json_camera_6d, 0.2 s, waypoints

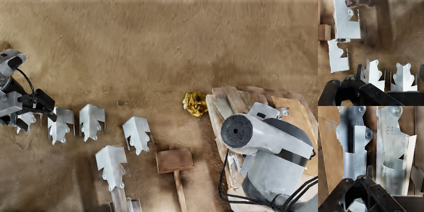R 321 114 883, 48 18 86, -85 35 40, 62. L -318 50 785, 34 60 72, -94 29 20, 87. Camera 975, 0 -43 -90
{"right": {"position": [0.321, 0.114, 0.883], "rotation": [0.228, 0.918, -0.325, -0.847, 0.351, 0.399], "gripper": 0.062}, "left": {"position": [-0.318, 0.050, 0.785], "rotation": [0.088, 0.742, -0.665, -0.935, 0.291, 0.201], "gripper": 0.087}}

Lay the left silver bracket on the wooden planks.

{"right": {"position": [0.318, 0.114, 0.881], "rotation": [0.228, 0.917, -0.326, -0.846, 0.353, 0.399], "gripper": 0.062}, "left": {"position": [-0.318, 0.050, 0.785], "rotation": [0.088, 0.741, -0.665, -0.935, 0.291, 0.201], "gripper": 0.088}}
